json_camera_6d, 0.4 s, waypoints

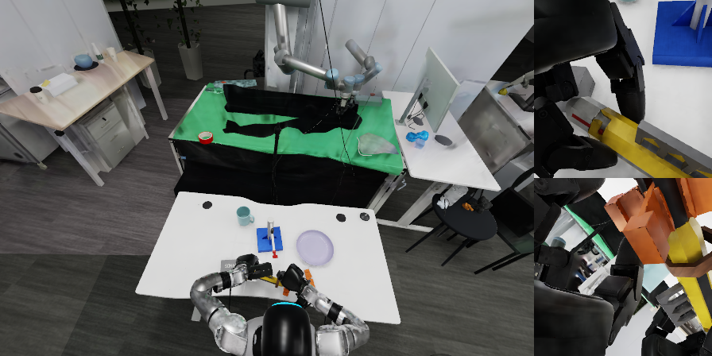R 104 439 1035, 9 13 99, -96 -27 13, 46, tips -11 56 132, -10 111 130, -48 45 62. L -49 438 1050, 25 82 51, -24 56 -79, 27, tips 5 -72 131, 6 -104 130, -40 -46 63. Camera 1163, 2 -66 -75
{"right": {"position": [0.104, 0.439, 1.035], "rotation": [-0.278, 0.955, -0.099, -0.956, -0.265, 0.126], "gripper": 0.046, "thumb": [-0.011, 0.056, 0.132], "index": [-0.010, 0.111, 0.130], "middle": [-0.048, 0.045, 0.062]}, "left": {"position": [-0.049, 0.438, 1.050], "rotation": [0.938, -0.079, -0.338, -0.238, 0.564, -0.791], "gripper": 0.027, "thumb": [0.005, -0.072, 0.131], "index": [0.006, -0.104, 0.130], "middle": [-0.040, -0.046, 0.063]}}

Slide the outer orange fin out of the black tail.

{"right": {"position": [0.103, 0.441, 1.040], "rotation": [-0.279, 0.955, -0.097, -0.956, -0.266, 0.126], "gripper": 0.000, "thumb": [-0.009, 0.069, 0.130], "index": [-0.008, 0.102, 0.128], "middle": [-0.048, 0.045, 0.062]}, "left": {"position": [-0.049, 0.439, 1.050], "rotation": [0.938, -0.078, -0.338, -0.238, 0.563, -0.791], "gripper": 0.000, "thumb": [0.005, -0.072, 0.130], "index": [0.006, -0.104, 0.130], "middle": [-0.040, -0.046, 0.063]}}
